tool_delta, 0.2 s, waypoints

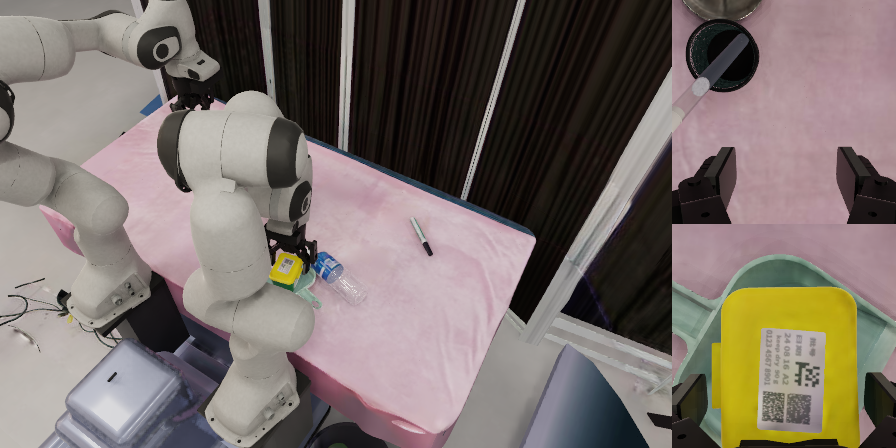R -124 1098 790, -10 95 -29, -95 0 32, 85. L -361 843 1075, 2 100 -5, -49 -3 -87, 54. Camera 1160, 0 76 65, 100 0 0

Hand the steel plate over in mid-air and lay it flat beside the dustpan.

R505499458500501500501 L538418504479506480468
